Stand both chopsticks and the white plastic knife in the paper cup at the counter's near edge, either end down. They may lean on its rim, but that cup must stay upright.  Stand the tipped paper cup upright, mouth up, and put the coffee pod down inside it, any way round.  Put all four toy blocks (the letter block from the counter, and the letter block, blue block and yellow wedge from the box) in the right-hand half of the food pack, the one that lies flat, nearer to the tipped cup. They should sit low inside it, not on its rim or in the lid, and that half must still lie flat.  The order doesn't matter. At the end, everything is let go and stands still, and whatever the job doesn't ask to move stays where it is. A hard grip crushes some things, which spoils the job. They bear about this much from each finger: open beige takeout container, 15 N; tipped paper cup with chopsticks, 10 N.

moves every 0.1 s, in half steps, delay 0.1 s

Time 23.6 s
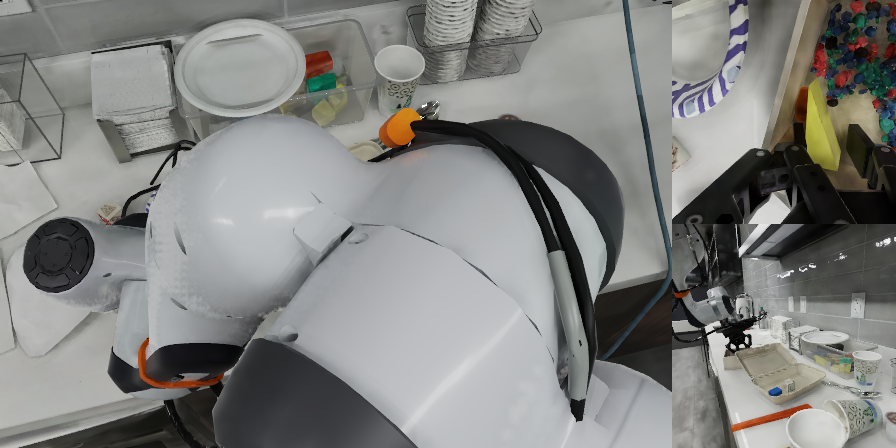C560 R433698328492595531524532408032e515561267

R497502499500500500473
R499502498500500500477
R501502497500500500477
R501502497500500500477
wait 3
R503470489
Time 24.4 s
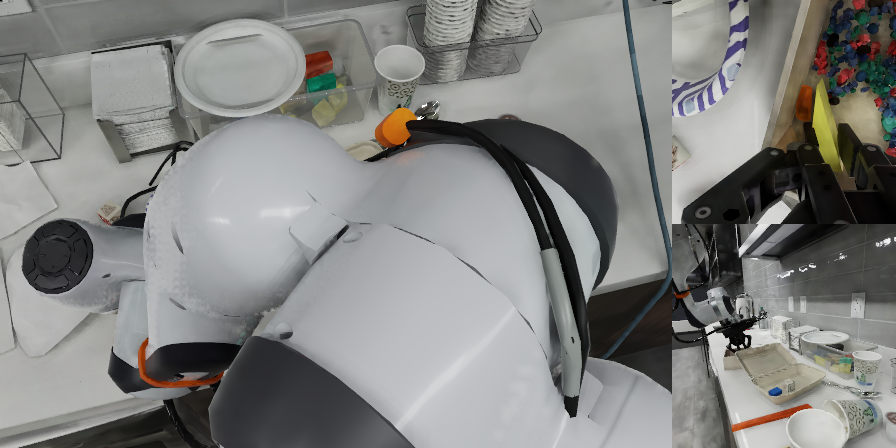C560 R433698329492595532524532408022e514561267

R506440478
R516394468
R530356461
R571334470498510497490
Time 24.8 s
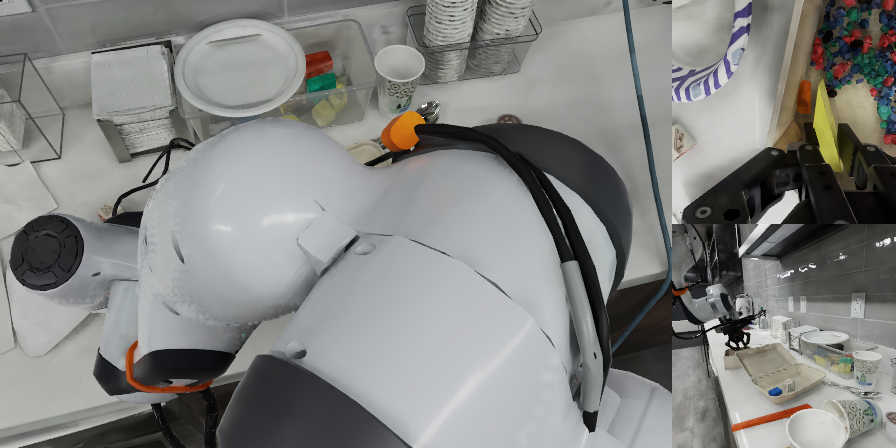C560 R430692327490595531522532408022e517560264

R604328483495520496490
R643356511488534495490
R665388532485544497490
R676432554478554499490
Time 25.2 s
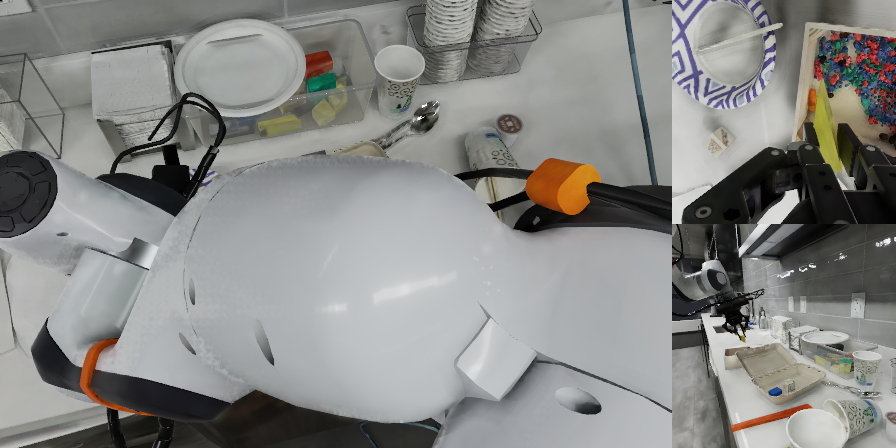C560 R440670328494595529510530405022e529554250

R676466566475560501490
R667494571473564502490
R658510574472566503490
R645522577472568503490
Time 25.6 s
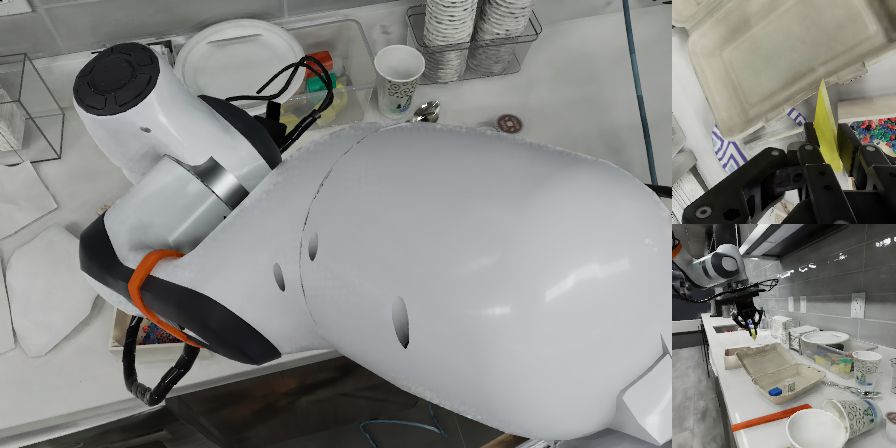C560 R466664341501598521479520404022e536552246

R632528582471568506490
R621540587473564505490
R614550591473560505490
R608560592477548504490
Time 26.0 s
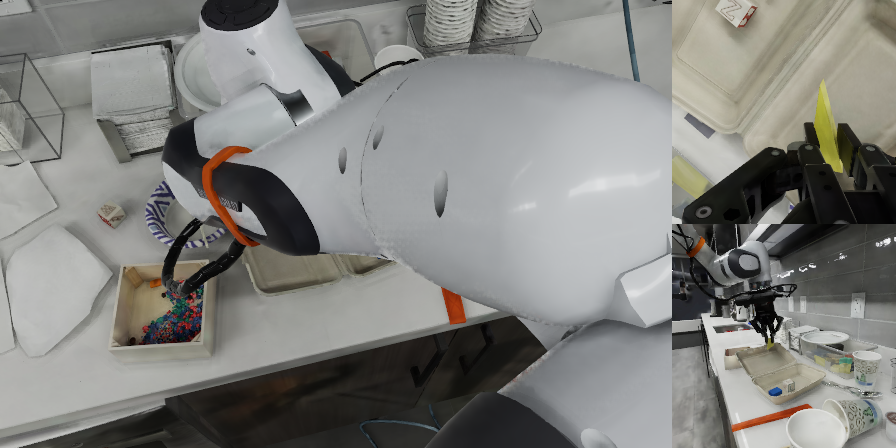C560 R489669355504600509447510416021e536553254

R604566594480538505490
R599576593484524505490
R593584591489510504490
R567588574493502504490
